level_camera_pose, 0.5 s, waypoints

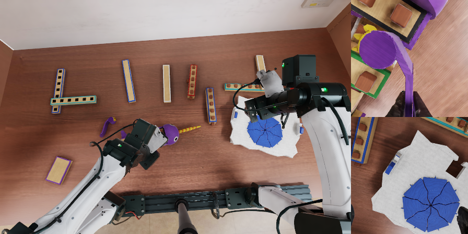R 279 574 234, -4 95 30, 95 -6 31, 96. L -96 715 106, 18 97 16, 71 -2 -71, 5. Camera 786, 0 95 32, 100 0 0
R570643308496595530595494531096 L476679277518597516571498429005

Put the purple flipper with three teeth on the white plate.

R570643308496595530595494531097 L475682278515598512571498430000
